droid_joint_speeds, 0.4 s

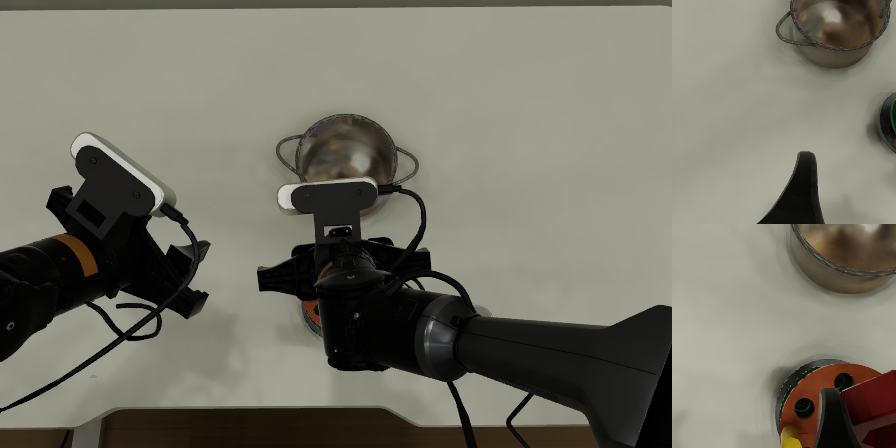R joints 64 108 -61 -48 38 92, 259 0 158, 52 7 -85, 14 -99 0, 46. L joints -30 63 -32 -5 21 10, 244 156 247, 53 -39 -75, -59 -81 0, 58. Camera 6 -3 885, 37 1 -93, 3 -100 0

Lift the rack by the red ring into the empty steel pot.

[-0.01, -0.21, -0.15, 0.33, 0.25, -0.46, 0.65, 0.00, 0.00, 0.00, 0.00, 0.00, 0.00, 0.41]
